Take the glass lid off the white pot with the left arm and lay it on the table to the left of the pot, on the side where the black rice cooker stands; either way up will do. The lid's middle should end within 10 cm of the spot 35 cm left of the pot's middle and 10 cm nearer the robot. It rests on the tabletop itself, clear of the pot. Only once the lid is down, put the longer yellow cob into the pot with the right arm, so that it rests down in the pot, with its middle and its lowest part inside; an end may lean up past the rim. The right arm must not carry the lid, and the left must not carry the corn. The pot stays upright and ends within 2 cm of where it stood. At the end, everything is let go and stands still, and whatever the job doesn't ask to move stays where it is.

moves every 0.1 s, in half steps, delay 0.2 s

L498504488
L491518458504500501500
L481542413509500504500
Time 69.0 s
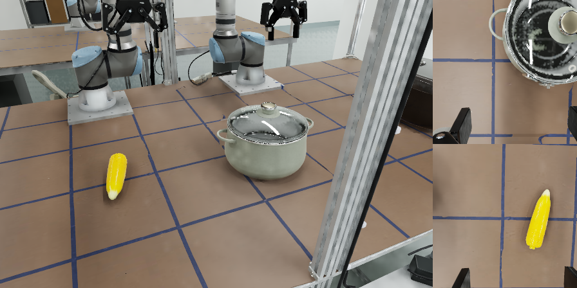C532 R452554439498600494409496459088 L552560489505599485409499459088

L467570366513500505500
L451604330519500507500
L437632312520500508500
L428650312521500506500
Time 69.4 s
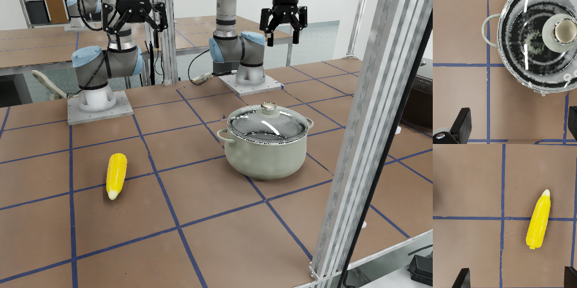C532 R452554439498600494409496459088 L550565480504599488409499459088

L424652332519500505500
L435628371516500504500
L454590415510500502500
L470556451506500502500
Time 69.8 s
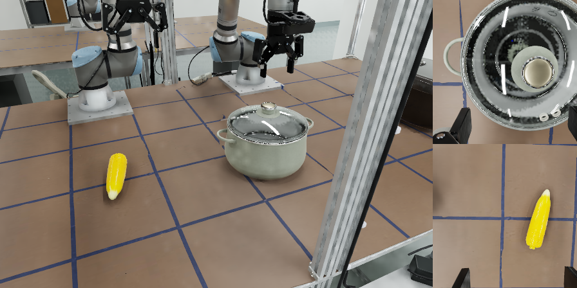C532 R452554439498600494409496459088 L541583456501600497409500459088

L484530474
L492514488
L496506494
L497502497
